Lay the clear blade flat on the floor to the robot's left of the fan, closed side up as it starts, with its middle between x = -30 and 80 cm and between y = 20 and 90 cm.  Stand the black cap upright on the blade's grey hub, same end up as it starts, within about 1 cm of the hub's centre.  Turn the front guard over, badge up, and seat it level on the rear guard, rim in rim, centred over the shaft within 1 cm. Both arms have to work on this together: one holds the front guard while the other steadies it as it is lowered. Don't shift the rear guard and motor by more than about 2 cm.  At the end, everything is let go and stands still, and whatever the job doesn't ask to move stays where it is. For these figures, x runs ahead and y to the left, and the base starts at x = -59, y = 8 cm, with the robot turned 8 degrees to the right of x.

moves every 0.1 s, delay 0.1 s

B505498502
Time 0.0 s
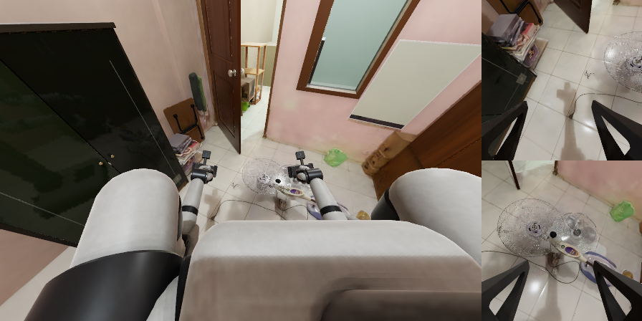C547 R588658385514568572598480500089e575603270 L449657388488566574597522496089e456603272

B509496505
B514494507
B517492508
B518491508
B518491508
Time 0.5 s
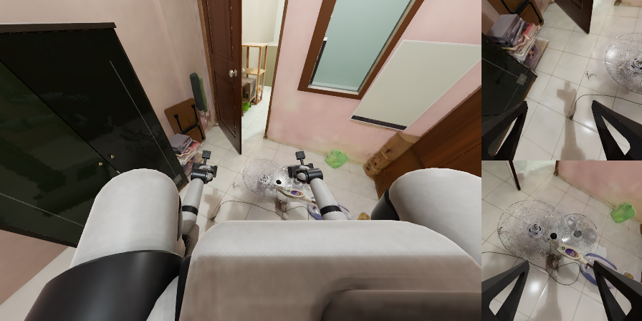C547 R588658385514568572598480500089e575603269 L449657388488566574597522496089e456603271

B518491508
B517491508
B517491509
B517491509
B518491509
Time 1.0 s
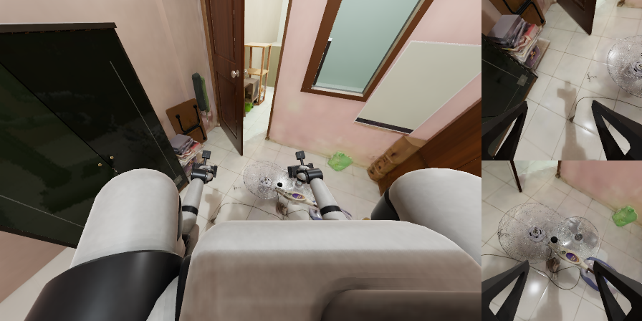C547 R588658385514568572598480500089e575603270 L449657388488566574597522496089e456603271

B518491508
B518491508
B518491508
B518491509
B518491509
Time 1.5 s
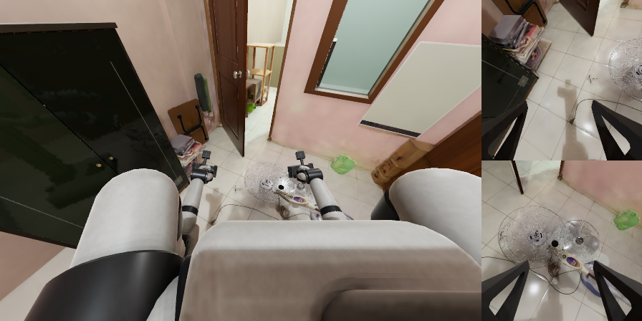C547 R588658385514568572598480500089e575603269 L449657388488566574597522496089e456603271

B518491509
B518491508
B517491508
B517491508
B517491508
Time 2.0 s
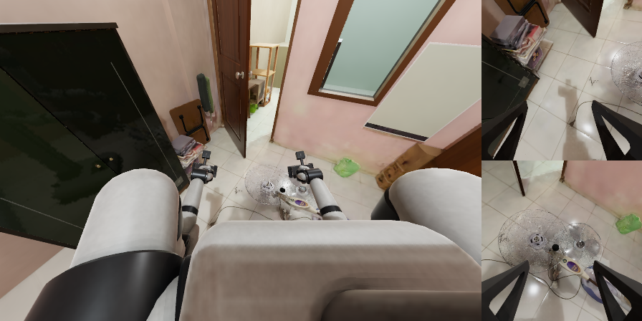C547 R588658385514568572598480500089e575603270 L449657388488566574597522496089e456603271

B518491508
B518491509
B518491509
B518491509
B518491508
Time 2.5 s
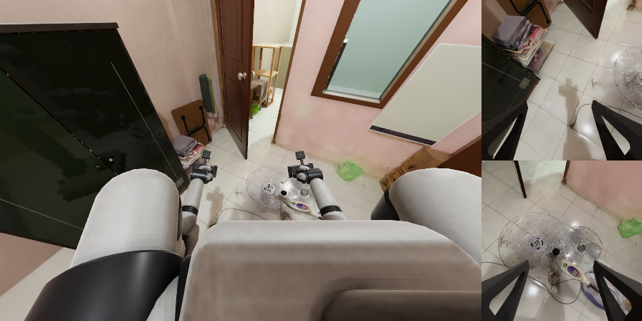C547 R588658385514568572598480500089e575603269 L449657388488566574597522496089e456603271

B518491508
B518491508
B517491508
B517491509
B517491509
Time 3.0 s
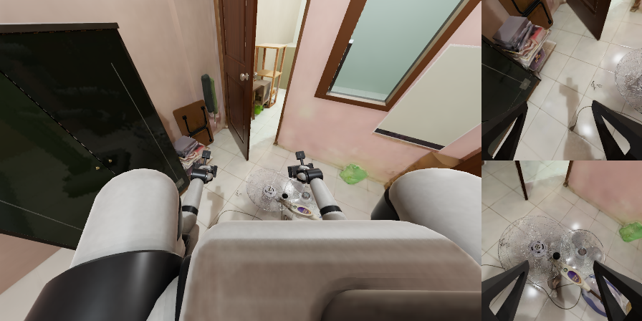C547 R588658385514568572598480500089e575603270 L449657388488566574597522496089e456603271

B518491509
B518491508
B518491508
B518491508
B517491508
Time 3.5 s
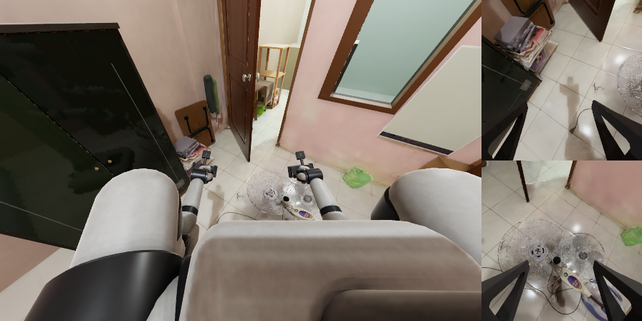C547 R588658385514568572598480500089e575603269 L449657388488566574597522496089e456603271

B517491509
B517491509
B518492509
B518491508
B518491508
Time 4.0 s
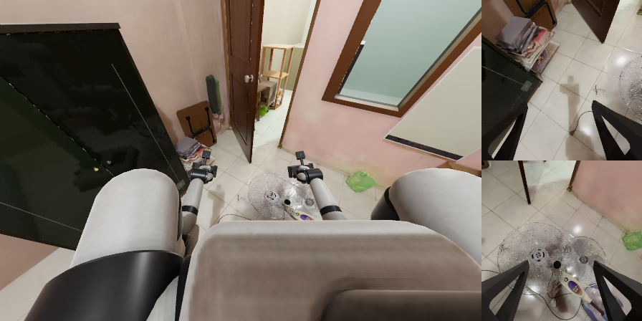C547 R588658385514568572598480500089e575603269 L449657388488566574597522496089e456603271

B518491508
B518491509
B517491509
B517491509
B517491508
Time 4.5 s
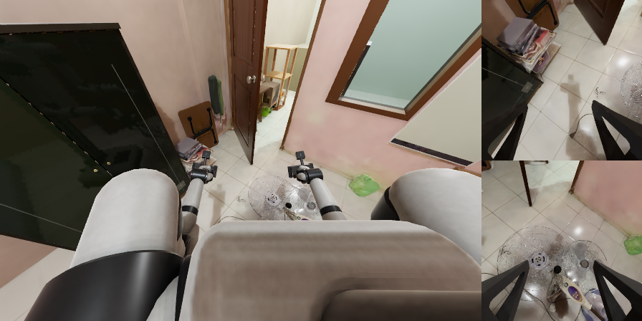C547 R588658385514568572598480500089e575603269 L449657388488566574597522496089e456603271

B517491508
B518491508
B518491509
B518491509
B518491508
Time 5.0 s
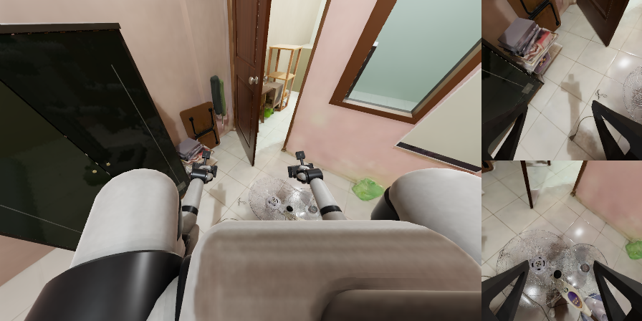C547 R588658385514568572598480500089e575603269 L449657388488566574597522496089e456603271

B517491508
B517491508
B517491508
B518491509
B518491509
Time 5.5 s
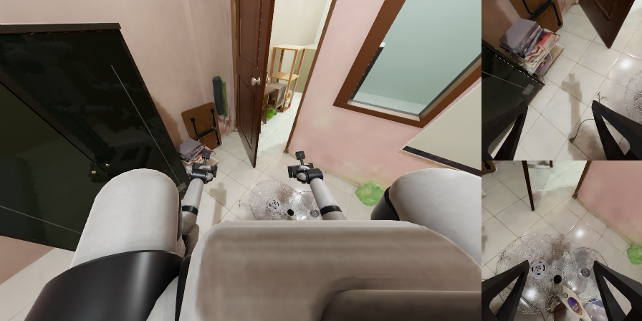C547 R588658385514568572598480500089e575603270 L449657388488566574597522496089e456603271

B518491509
B518491508
B517491508
B517491508
B517491508
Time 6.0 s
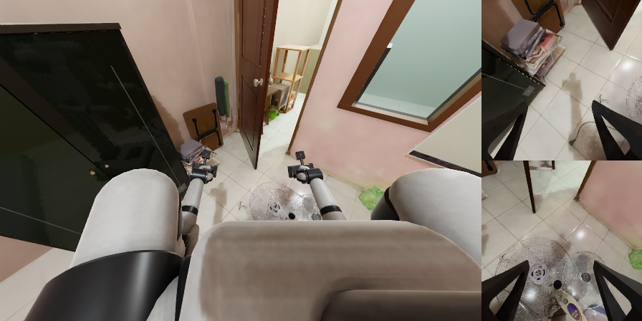C547 R588658385514568572598480500089e575603270 L449657388488566574597522496089e456603271

B517491508
B518491509
B518491509
B518491509
B517491508
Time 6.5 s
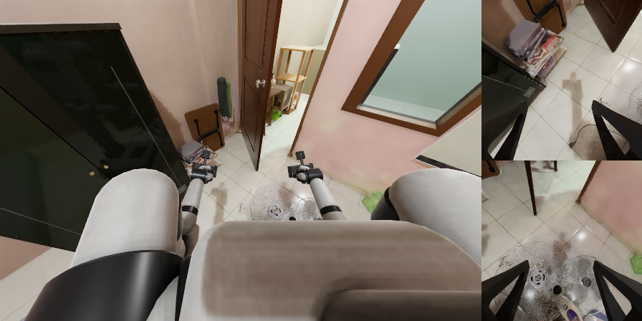C547 R588658385514568572598480500089e575603269 L449657388488566574597522496089e456603271

B517491508
B517491508
B517491508
B518491508
B518491509
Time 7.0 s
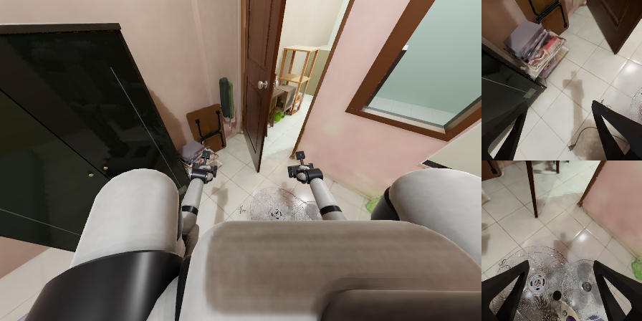C547 R588658385514568572598480500089e575603270 L449657388488566574597522496089e456603271

B518491509
B517491509
B517491508
B517491508
B517491508
